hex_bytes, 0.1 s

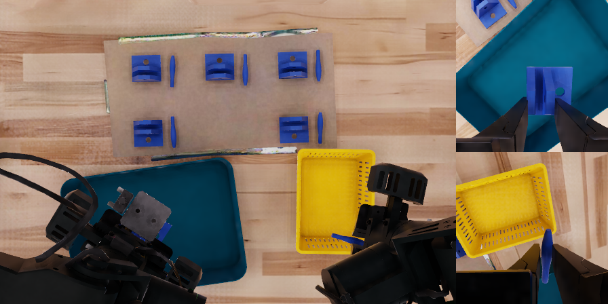R 164 674 -131, -15 98 -14, -25 -17 -95, 8. L -112 691 -127, 6 99 10, 84 0 -54, 20. Camera 857, 0 100 -3, 100 0 0

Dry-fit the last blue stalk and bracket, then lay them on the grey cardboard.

7A57E57EF79473B9E7FFF92580682A7B580DA04E52
